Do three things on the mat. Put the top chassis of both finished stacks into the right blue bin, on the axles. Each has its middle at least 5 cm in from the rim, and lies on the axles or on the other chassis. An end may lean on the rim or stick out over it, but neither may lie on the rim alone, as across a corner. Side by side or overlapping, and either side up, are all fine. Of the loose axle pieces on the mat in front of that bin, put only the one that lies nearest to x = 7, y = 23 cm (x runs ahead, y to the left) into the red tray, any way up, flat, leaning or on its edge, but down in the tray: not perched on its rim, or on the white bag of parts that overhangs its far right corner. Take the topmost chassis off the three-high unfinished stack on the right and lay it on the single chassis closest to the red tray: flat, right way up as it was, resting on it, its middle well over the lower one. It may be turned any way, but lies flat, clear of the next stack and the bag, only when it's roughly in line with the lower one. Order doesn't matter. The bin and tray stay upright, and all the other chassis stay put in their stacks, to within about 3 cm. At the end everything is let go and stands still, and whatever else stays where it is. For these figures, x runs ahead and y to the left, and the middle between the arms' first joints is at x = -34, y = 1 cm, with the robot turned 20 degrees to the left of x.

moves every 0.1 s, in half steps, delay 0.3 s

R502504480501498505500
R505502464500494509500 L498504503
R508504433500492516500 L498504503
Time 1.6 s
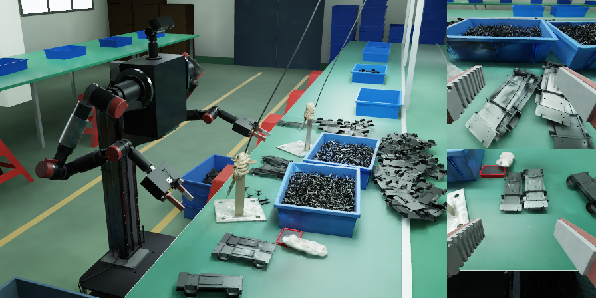C520 R469688618573563475466502406070e350668643 L557686797587536465463500407071e427673850

R510510414503488523500
R513508397501486526500
R513510388502486529500
R513510383502488529500
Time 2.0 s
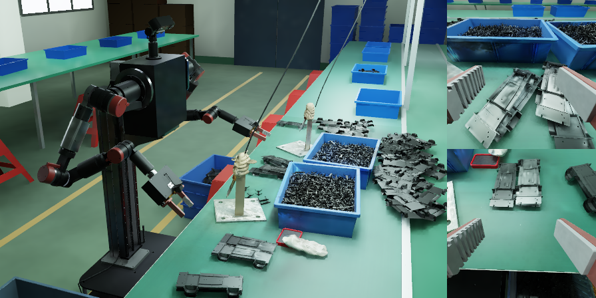C520 R470691605566573481470502405070e359669628 L557686797587536465463500407071e428673850

R513512381502488529500
R512512382504486530500
R512510382504488530500
R512508385503490527500
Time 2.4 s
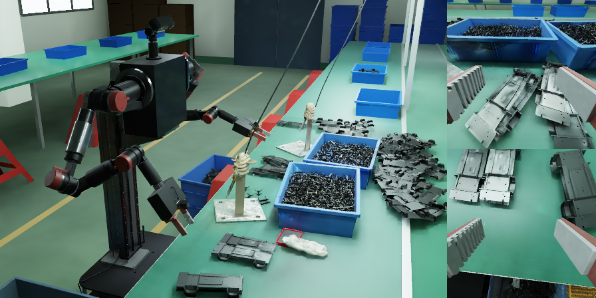C520 R472696580549587489480499402070e376664605 L557686797586536465463500407071e427673850

R513508388503488527500
R514516411503492520500
R513524436501496514500
R506526465500496509500
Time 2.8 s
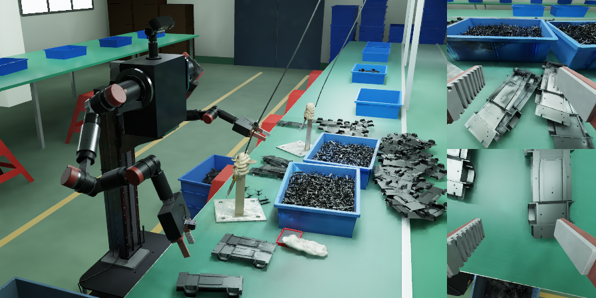C520 R475701554527596498490500400070e397656592 L557686797586536465463500407071e427673850

R506522485
R501512494
hold
R499496495
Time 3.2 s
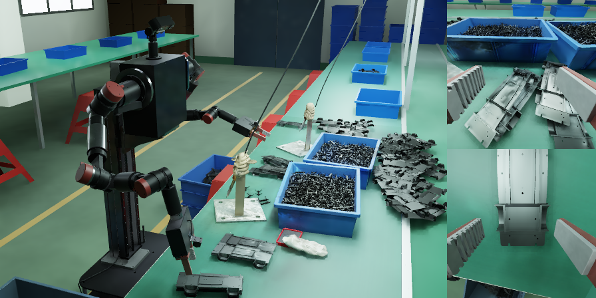C520 R476706548522598499492501400070e406652589 L557686797586536465463500407071e427673850

R500496496
R499494497
R497498498
R499498497
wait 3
R499518495497500501500
R499536490
R501538494
R504532498
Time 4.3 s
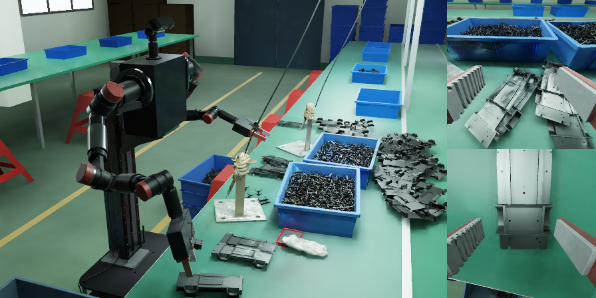C520 R476708547522598498492499400070e406653590 L557686797586536465463500407071e427673850

R505520499
R503512499
R500506500499500502468
R500502500499500502468
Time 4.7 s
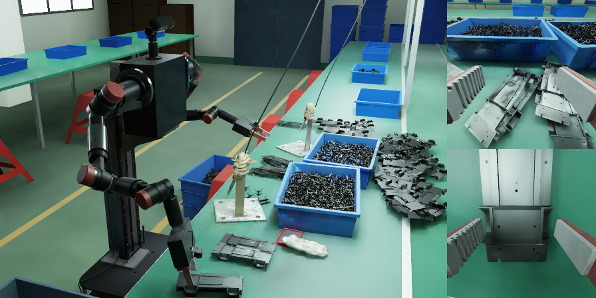C520 R477714546522598498492499400070e406654590 L557686797586536465463500407071e427673850

R502500501500500500478
R500500500500500500487
R500500500500500500488
R500498500500500500488
